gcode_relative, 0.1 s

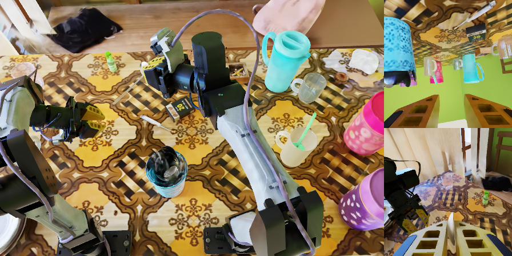R 332 22 356, 48 84 -25, 84 -52 -15, 6. L 290 172 191, 18 -80 -57, 98 18 7, 25. Camera -121 -70 878, 49 -1 -87, -3 -100 -1

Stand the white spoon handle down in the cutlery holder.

T1 G91 G1 X-12.4 Y-1.7 Z4.5 A-3.0 B-0.8 C0.7 S0.0
T2 G91 G1 X-3.9 Y-3.5 Z-10.4 A3.2 B0.3 C-2.6 S25.9
